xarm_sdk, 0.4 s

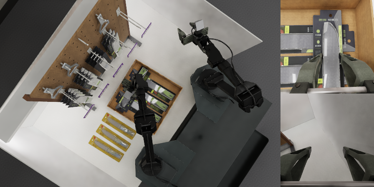R 288 -433 272, 75 -35 -56, -48 -87 -9, 68. L 343 35 28, -1 50 -87, 100 6 3, 38. Camera 251 54 1436, 3 -4 -100, -82 -57 0
right.set_servo_cartesian([287.7, -433.4, 272.3, -170.8, -55.4, -36.2])
right.set_gripper_position(848)
left.set_servo_cartesian([343.4, 34.6, 28.2, 178.2, -29.7, 94.4])
left.set_gripper_position(475)

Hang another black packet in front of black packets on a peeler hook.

right.set_servo_cartesian([287.7, -433.3, 272.2, -170.6, -55.4, -36.4])
right.set_gripper_position(850)
left.set_servo_cartesian([342.0, 37.3, 71.9, 178.9, -29.9, 94.1])
left.set_gripper_position(0)
